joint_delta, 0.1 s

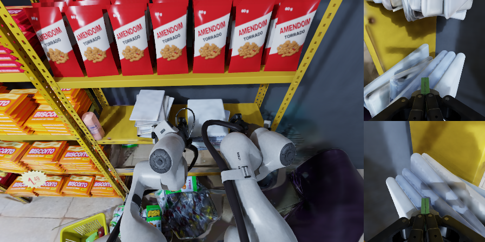R joints -18 -53 18 -156 63 151 43, 464 -283 114, 83 21 -52, -54 5 -84, 0. L joints 26 -47 -64 -134 -52 162 -85, 466 -86 113, 80 -28 -54, 55 -4 84, 0. Camera -62 -47 752, 66 -3 -75, -8 -100 -3

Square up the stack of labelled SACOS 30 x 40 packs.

R477472550492478506559501 L494543497510488528529501
